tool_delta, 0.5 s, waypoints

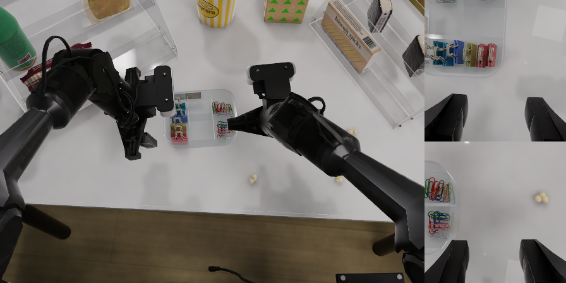R 103 748 333, -3 90 43, 100 -1 10, 39. L -113 739 315, 30 95 2, 6 0 -100, 45. Camera 850, 0 93 36, 100 0 0

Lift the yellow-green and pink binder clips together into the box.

R498502503500499501501 L500500500500500500501
